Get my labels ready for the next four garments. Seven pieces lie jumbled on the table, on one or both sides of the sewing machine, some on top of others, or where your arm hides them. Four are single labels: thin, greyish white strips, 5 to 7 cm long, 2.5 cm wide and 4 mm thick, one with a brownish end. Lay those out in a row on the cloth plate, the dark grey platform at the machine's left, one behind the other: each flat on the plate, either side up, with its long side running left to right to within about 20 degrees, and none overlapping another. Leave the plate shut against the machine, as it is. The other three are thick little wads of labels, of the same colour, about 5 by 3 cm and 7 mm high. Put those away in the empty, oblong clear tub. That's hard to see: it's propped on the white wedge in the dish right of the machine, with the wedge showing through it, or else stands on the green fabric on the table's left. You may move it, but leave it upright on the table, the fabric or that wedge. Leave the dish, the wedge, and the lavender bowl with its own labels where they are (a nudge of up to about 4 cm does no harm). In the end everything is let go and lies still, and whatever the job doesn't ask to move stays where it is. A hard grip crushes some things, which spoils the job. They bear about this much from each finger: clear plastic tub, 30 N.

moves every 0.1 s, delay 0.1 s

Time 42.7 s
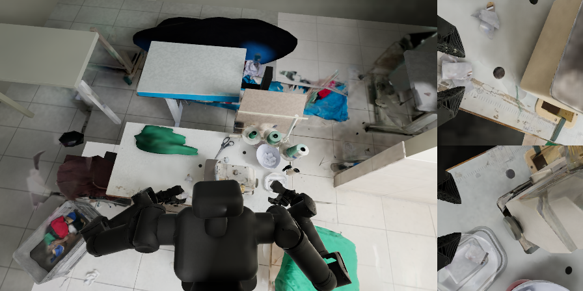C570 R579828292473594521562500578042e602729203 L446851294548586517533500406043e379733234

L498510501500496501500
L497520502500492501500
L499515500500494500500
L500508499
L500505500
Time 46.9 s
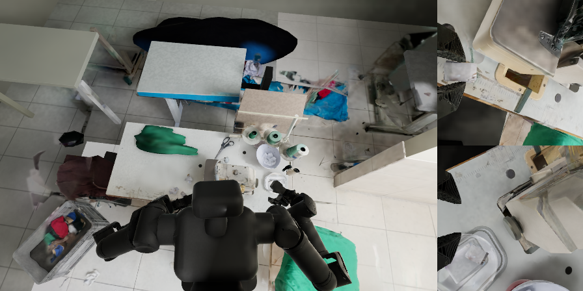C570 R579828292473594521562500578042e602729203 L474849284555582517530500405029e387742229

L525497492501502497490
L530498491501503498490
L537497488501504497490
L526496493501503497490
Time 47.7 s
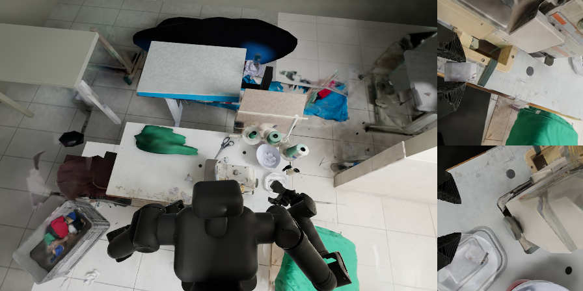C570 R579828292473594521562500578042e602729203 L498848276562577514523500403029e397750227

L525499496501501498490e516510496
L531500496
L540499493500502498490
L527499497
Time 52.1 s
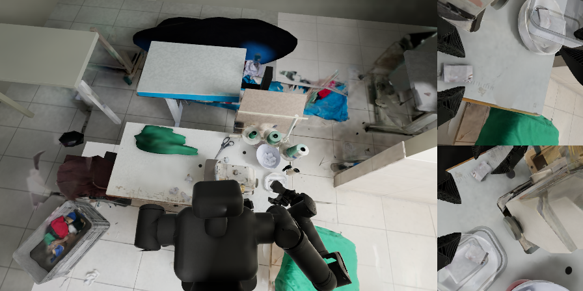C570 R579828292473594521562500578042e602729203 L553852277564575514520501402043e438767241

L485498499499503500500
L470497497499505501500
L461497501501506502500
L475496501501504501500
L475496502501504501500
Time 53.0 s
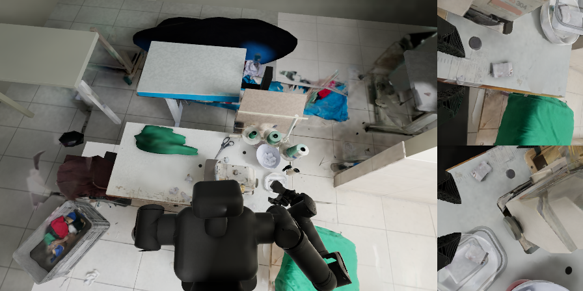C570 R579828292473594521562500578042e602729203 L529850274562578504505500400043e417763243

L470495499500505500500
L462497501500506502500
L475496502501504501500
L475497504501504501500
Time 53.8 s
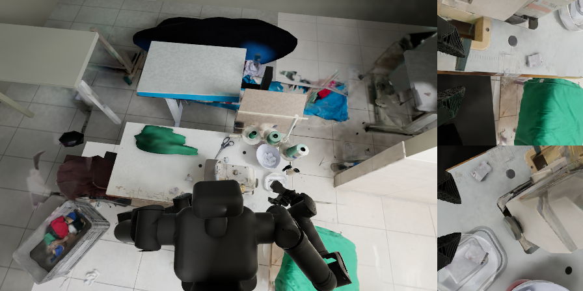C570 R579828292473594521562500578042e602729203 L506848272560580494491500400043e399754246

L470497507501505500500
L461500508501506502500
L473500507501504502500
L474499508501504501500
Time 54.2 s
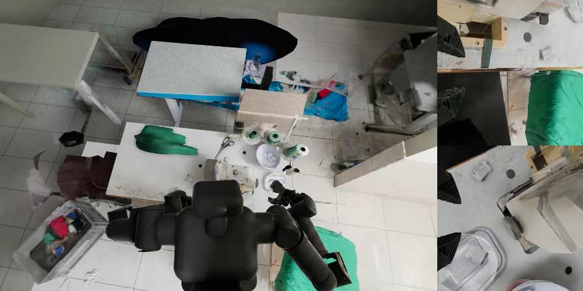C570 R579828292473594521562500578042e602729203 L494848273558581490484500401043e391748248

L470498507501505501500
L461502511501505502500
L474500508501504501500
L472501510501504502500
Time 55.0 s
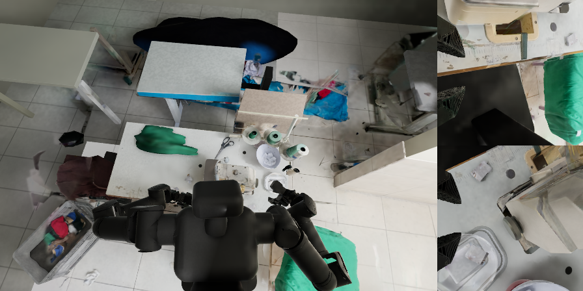C570 R579828292473594521562500578042e602729203 L470847277554583483469500405043e381736252

L471500514501505501500
L463502519502505502500
L475501514501504501500
L475502517501504502500
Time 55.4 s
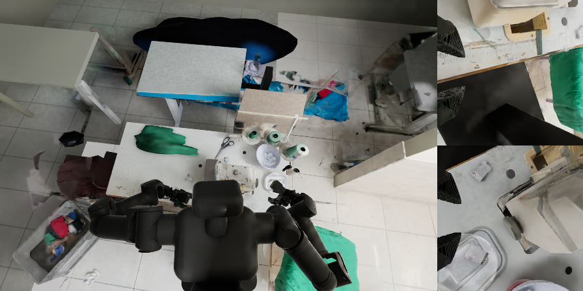C570 R579828292473594521562500578042e602729203 L459848280551583479462500407043e379733254

L473502520501505501500
L467503525502505502500
L476502519502503502500
L479501519502503501500e503503503
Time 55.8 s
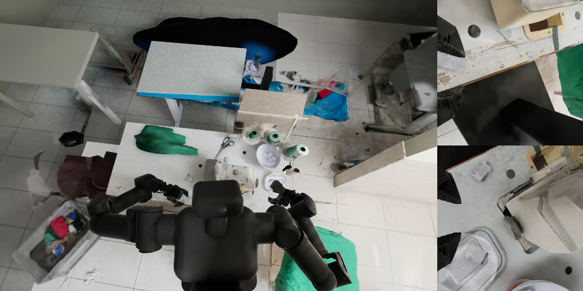C570 R579828292473594521562500578042e602729203 L447849287547585476456500410043e379732257

L474501520501505501500e505505506
L470503524501505501500
L479502520501504501500
L482501518502502501500
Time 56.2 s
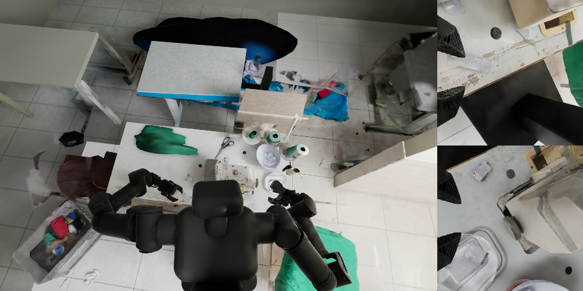C570 R579828292473594521562500578042e602729203 L437850293545585473449499414043e380733259

L484501515502503500500
L484501514501503501500
L489500513
L491500511501501500500
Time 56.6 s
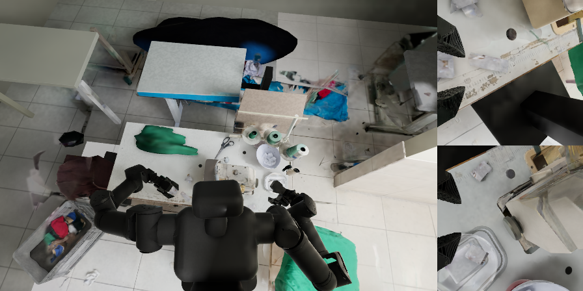C570 R579828292473594521562500578042e602729203 L431851297543586472446500416043e381734262

L492500508501502500500
L494500507
L495500506
L495500506500501501500
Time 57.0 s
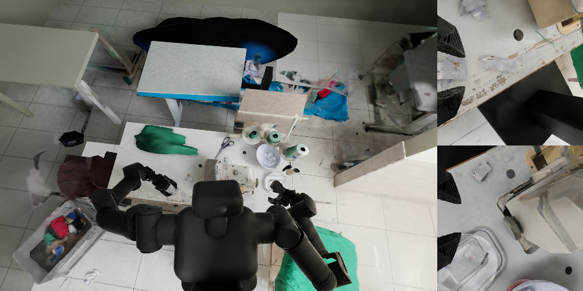C570 R579828292473594521562500578042e602729203 L428851300542586472444500417043e383735264

L495500506
L497499506
L498499503
L500499502
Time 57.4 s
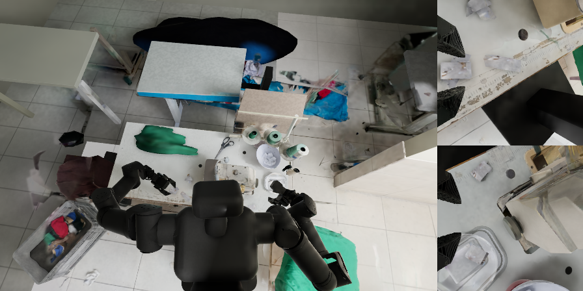C570 R579828292473594521562500578042e602729203 L426851301541587471444499417043e383736265

L501499502
L501499502
L501499502
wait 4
R498502499500499500500e500501501
R493507499500495499500e499504503
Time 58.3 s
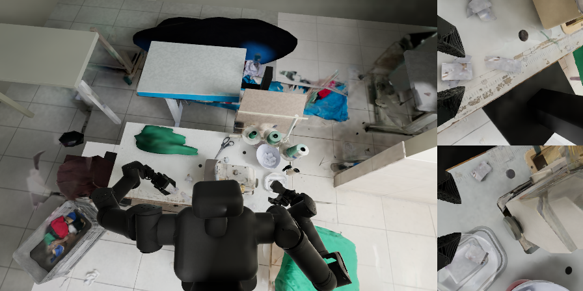C570 R579829292473594521562500578042e602729203 L426851302541587471443500418043e383735265

R486513497500489498500e498508506
R477518496500484497500e498512509
R471523493499480496500e498515512
R466525490498477496500e497516514
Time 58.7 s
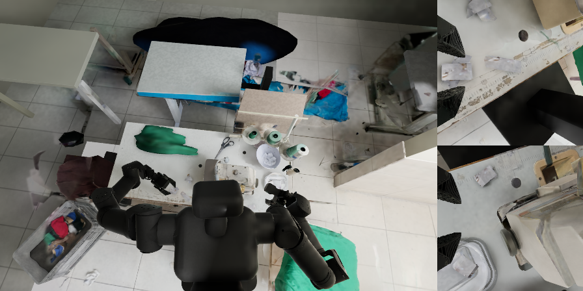C570 R574835290474595516547497588042e601732205 L426851302541587471443500418043e383735265

R466526487498474496500e497516514
R467525484499472495500e497515514
R471524482498473494500e497513514
R474521480498475494500e497512513
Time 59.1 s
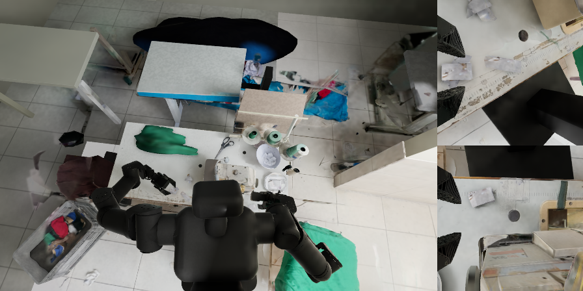C570 R560846281480598503505498600042e600738211 L426851302541587471443500418043e383735265

R479517484499478495500e498510511
R485512486499482496500e499508509
R492507493499489497500e499505507
R497503498499496499500e500503504
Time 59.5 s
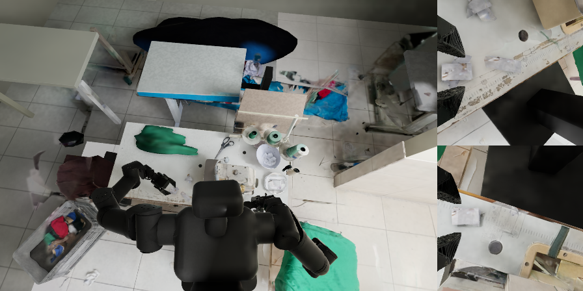C570 R554851276486599497480500598042e599741214 L426851302541587471443500418043e383735265

R499500502
hold
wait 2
R500506501
R500512500
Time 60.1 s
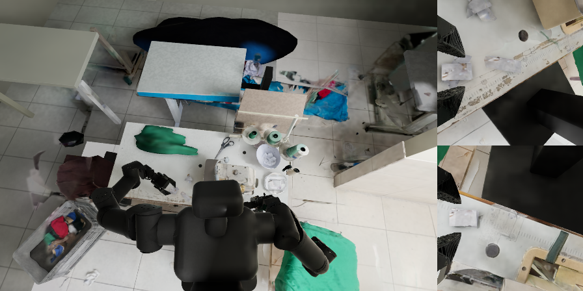C570 R554852276486599496478501598042e599742215 L426851302541587471443500418043e383735265

R499513499
R499511500
R499508500
R499506500
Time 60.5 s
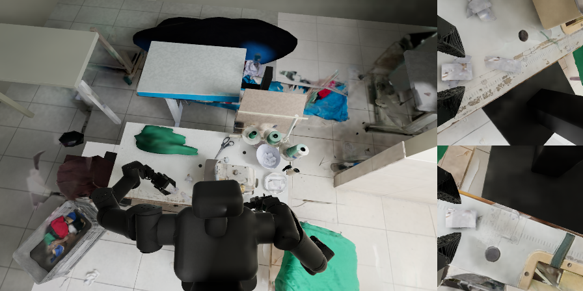C570 R554857275487599496478501598042e598743216 L426851302541587471443500418043e383735265

R498505500
R498505501
R498506501
R498504501501500500476
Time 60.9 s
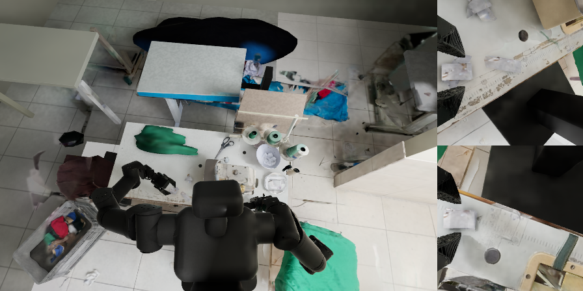C570 R554859275487599496478501598042e597744216 L426851302541587471443500418043e383735265

R498501500501500500476
R499500500500500500482
R499500499500500500490
R499500500500500500490
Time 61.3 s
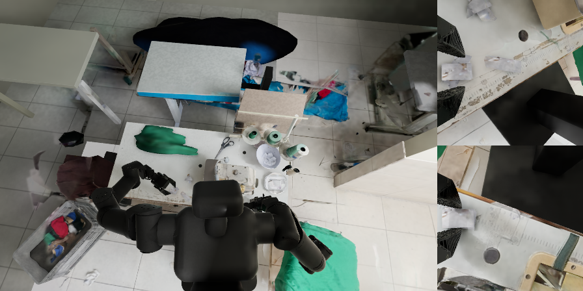C570 R554860275487599497478500598029e597744216 L426851302541587471443500418043e383735265

R499500500500501500490
R499494500
R499488500
R501485500
R502485499
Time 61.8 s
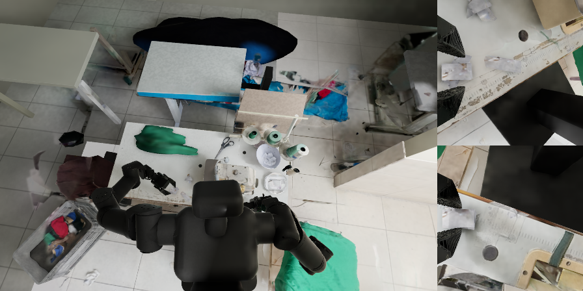C570 R553856276486599497479500598029e598744216 L426851302541587471443500418043e383735265

R502486499
R502492499
R502497499
hold
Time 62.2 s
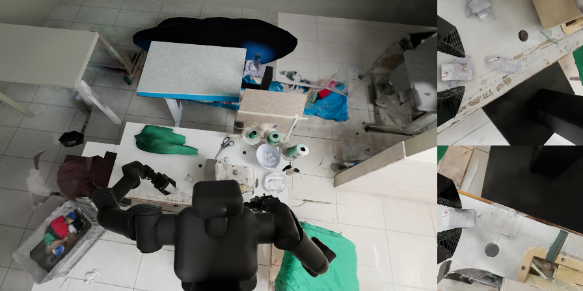C570 R553852276486599497479500598029e599742215 L426851302541587471443500418043e383735265

hold
hold
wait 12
R501498504500503501490e500499499
R506492512501511503490e499498495
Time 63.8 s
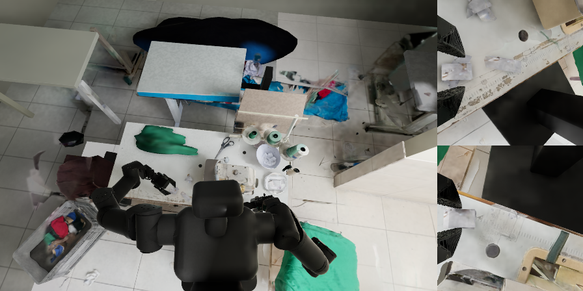C570 R554852276486599497480500598029e599741214 L426851302541587471443500418043e383735265

R513483522502522506490e496496489
R522476527502531508490e494493484
R532471527502535508490e493491480
R540467524503535508490e493489478
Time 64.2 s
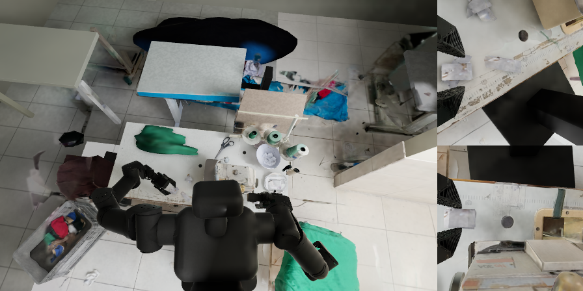C570 R562843286476597507521499598029e598739209 L426851302541587471443500418043e383735265

R542467517503533507490e493487478
R541470510501529505490e493488481
R532475504501522504490e494490485
R520484502501513502490e496493490
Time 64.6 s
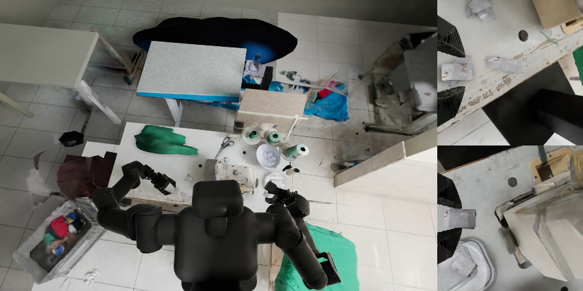C570 R576831291473594519556500583029e596735203 L426851302541587471443500418043e383735265

R509494499500505501490e498497495
hold
hold
hold
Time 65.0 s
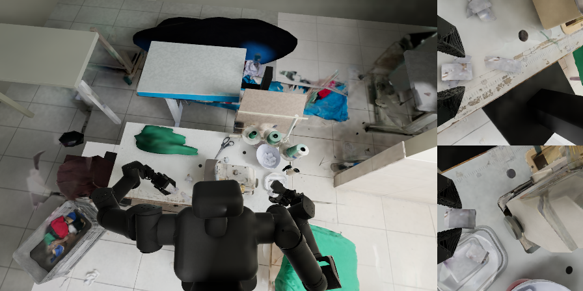C570 R580828292473594521562500578029e595734201 L426851302541587471443500418043e383735265

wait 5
R500501506500505500490
R501501512501509500490
R500500519502511500490
R500499514501507500490
R499499515502507501490
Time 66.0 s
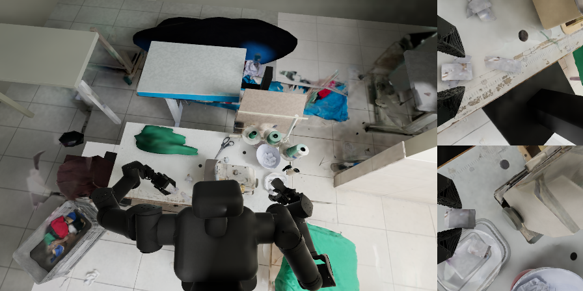C570 R580829295476594524571500570029e591738202 L426851302541587471443500418043e383735265

R501500516502510500490
R500500518501511500490
R499499514501507501490
R500498516502507501490
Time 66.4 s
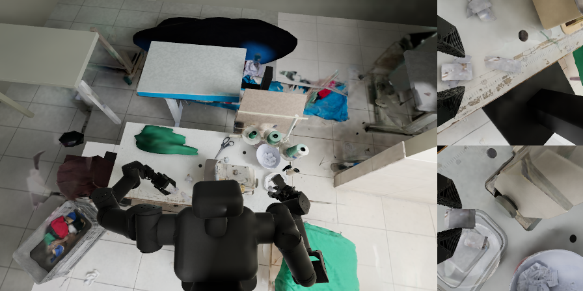C570 R581830300478594528579500561029e588743204 L426851302541587471443500418043e383735265

R502500515501510500490
R501500518502511500490
R499499514502507500490
R500501513501508500490
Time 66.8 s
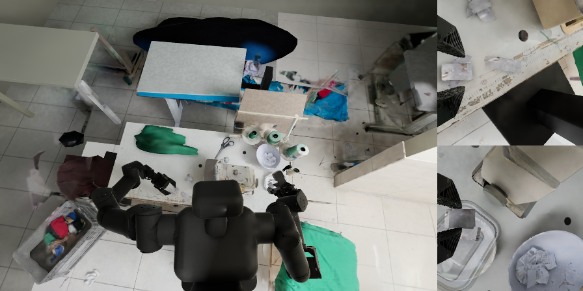C570 R581830305482593531587500550029e584748208 L426851302541587471443500418043e383735265

R503503515501511500490
R501503516502511501490e492511512
R503506511501506501490e499506509
R506510507
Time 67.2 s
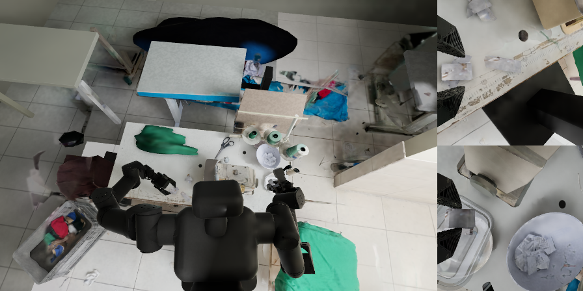C570 R582832310486593535593500537029e580752212 L426851302541587471443500418043e383735265

R508512507
R508511506500501499490
R508511505
R507511504
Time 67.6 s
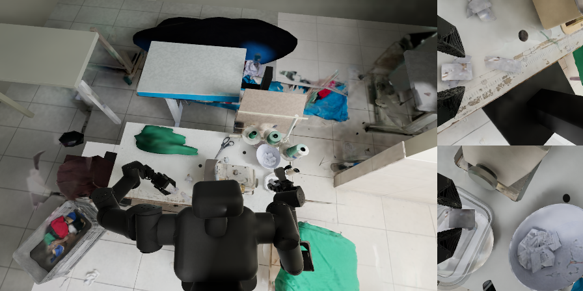C570 R585837311486593534593500537029e581753214 L426851302541587471443500418043e383735265

R507512503e508498503
R507513502e510497503
R507507502
R503502501500500500514
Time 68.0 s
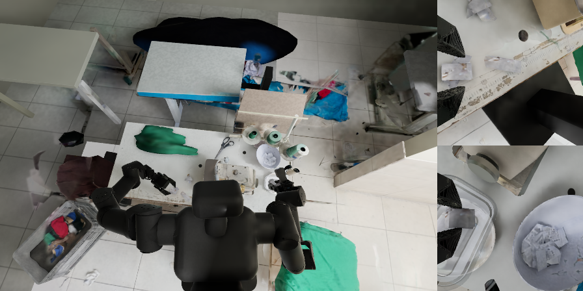C570 R587842311486593534593500536029e582753215 L426851302541587471443500418043e383735265

R501499503501500500514
R501499502501500500511
R501500501500500500505
hold
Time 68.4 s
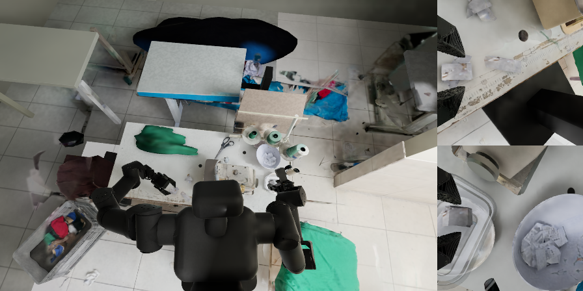C570 R587842312486593535593500537041e582753215 L426851302541587471443500418043e383735265

hold
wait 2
R497494499
R494489498
R493487497
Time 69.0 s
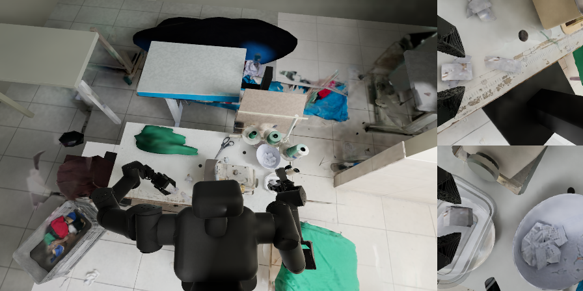C570 R587840312486593535593500536042e582752215 L426851302541587471443500418043e383735265

R493488496
R493488496
R492487496
R493487496e506494495
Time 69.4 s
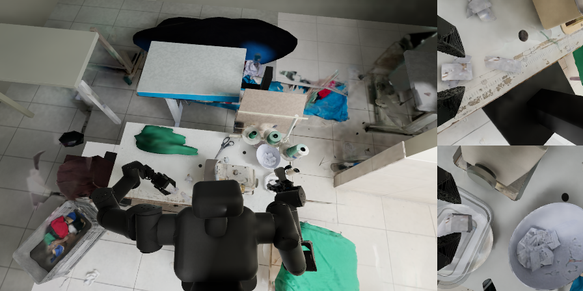C570 R584834311486593535593500536042e583751213 L426851302541587471443500418043e383735265

R494489496e507494495
R496491492500496499500
R495492489500493499500
R495493486499491499500
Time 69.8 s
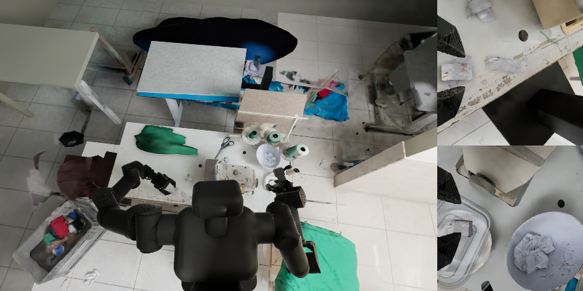C570 R581830308485593535591500541042e586748211 L426851302541587471443500418043e383735265

R497495488499493500500
R499497488499492500500
R500499487499490499500
R501500486499490499500
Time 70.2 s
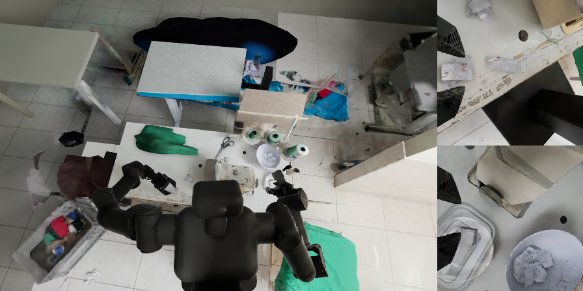C570 R580829305481593532586500550042e590744208 L426851302541587471443500418043e383735265

R501500487499492499500
R501501488499493499500
R500501489499493499500
R502501490499493499500
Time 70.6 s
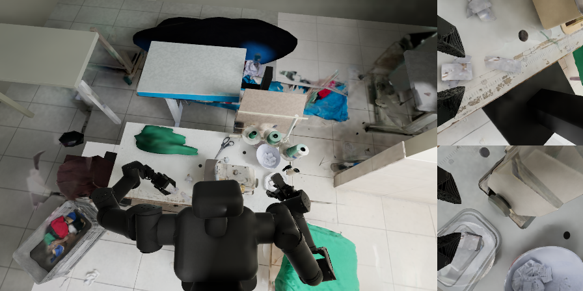C570 R579828300478593529579500561042e595739205 L426851302541587471443500418043e383735265

R502500490499494500500
R502500491499495500500
R501501492499495499500
R501501494500496499500
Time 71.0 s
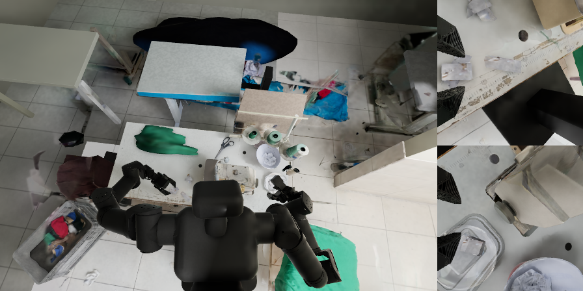C570 R580828298476593527574500567042e597736204 L426851302541587471443500418043e383735265

R500501494500496500500
R501501493499496500500
R502501493499496500500
R501500494500496500500
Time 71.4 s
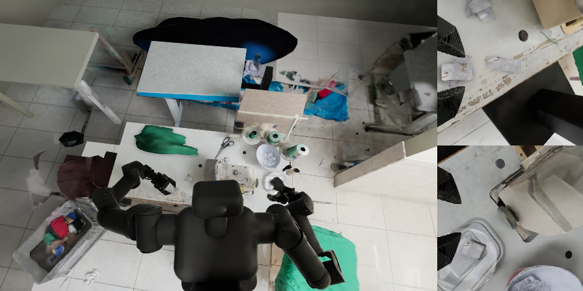C570 R579828296475594525570500571042e599733204 L426851302541587471443500418043e383735265

R501501493499497499500
R501501493499497499500
R500500494499496500500
R500500493499495500500
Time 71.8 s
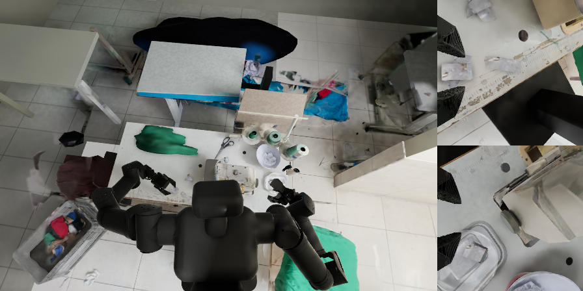C570 R579829294474594523567500575042e600731203 L426851302541587471443500418043e383735265

R501500494500496499500
R501500494500497500500
R501500497
R502501498
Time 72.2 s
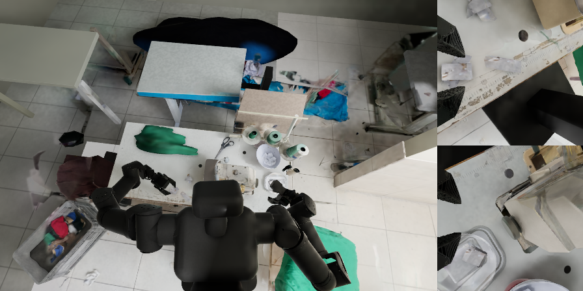C570 R579828292473594522563500578042e602729203 L426851302541587471443500418043e383736265

hold
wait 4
L499511502500497500500
L498520503501493500500
L498515501500495500500
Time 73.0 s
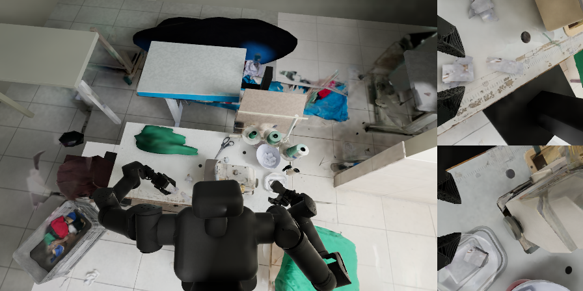C570 R579829292473594522562500578042e602729203 L426853303542587473446500416043e384737266

L497508497
L499506499
L500506500
L500506500
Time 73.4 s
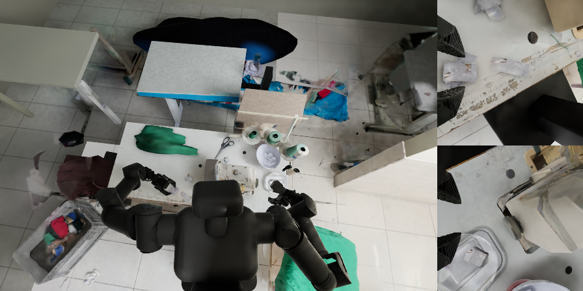C570 R579829292473594522562500578042e602729203 L425857302543586474448500414043e387739266

L500503500500500500475
L499501500500500500475
L500500500500500500481
L500501500500500500490
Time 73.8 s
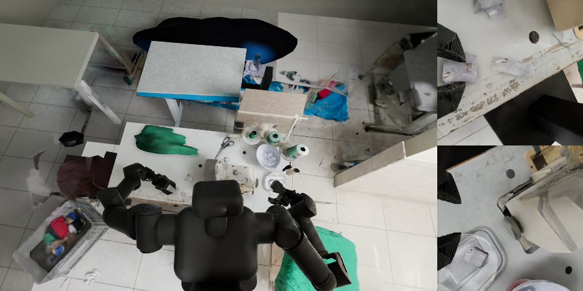C570 R579829292473594522562500578042e602729203 L425858302543586474448500414029e388740267

L500501500500500500490
L500500500500500500490
L500485500
L499470500
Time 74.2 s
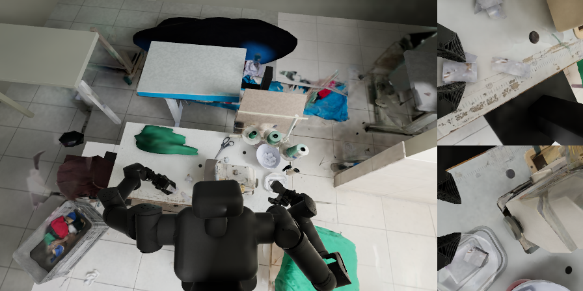C570 R579829292473594522562500578042e602729203 L426857302543586474449500414029e387739267

L498479500
L500494498
L501500497
hold
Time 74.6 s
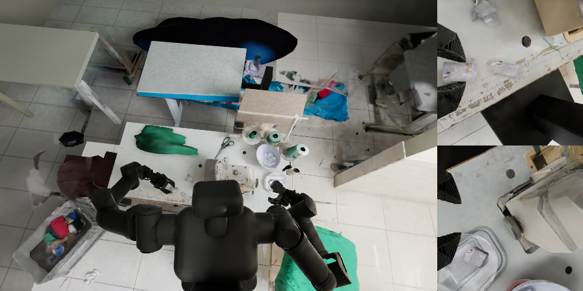C570 R579829292473594522562500578042e602729203 L426851303543586474448500414029e382735264

hold
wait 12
L512499492500498499490
L525498484500495499490
L533497477499495498490
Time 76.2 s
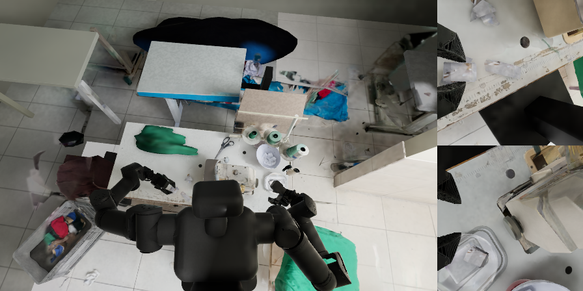C570 R579829292473594522562500578042e602729203 L428851301544587476451500413029e381734262

L523497482499497498490
L521497484500497499490
L526497483500495499490
L534496477499496497490
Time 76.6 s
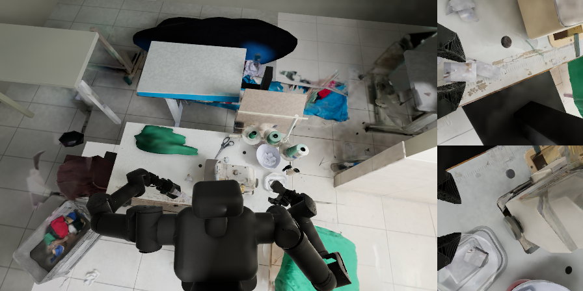C570 R579829292473594522562500578042e602729203 L440849294547586479458501409029e379732257

L522498483499498498490
L521498483499497499490
L527498483499495499490
L534496477499495498490
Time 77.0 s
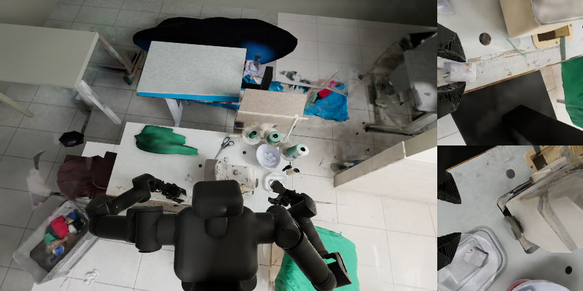C570 R579829292473594522562500578042e602729203 L448849288549585481463500407029e378732254

L523498484500497498490
L525498486499497498490
L530499489499495499490
L539497485499495497490
